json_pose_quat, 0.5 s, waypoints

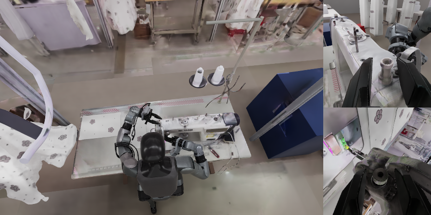R 198 -67 126, 47 74 -48, -2 55 83, 34. L 273 -27 246, -46 -89 -4, -89 46 1, 29. Camera -191 -16 1169, 52 -3 -85, -7 -100 -1
{"right": {"position": [0.198, -0.067, 0.126], "rotation": [0.217, 0.104, 0.854, 0.462], "gripper": 0.034}, "left": {"position": [0.273, -0.027, 0.246], "rotation": [0.595, 0.376, -0.614, 0.356], "gripper": 0.029}}

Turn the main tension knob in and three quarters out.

{"right": {"position": [0.199, -0.068, 0.125], "rotation": [0.216, 0.109, 0.843, 0.480], "gripper": 0.012}, "left": {"position": [0.272, -0.027, 0.246], "rotation": [0.585, 0.390, -0.606, 0.371], "gripper": 0.011}}
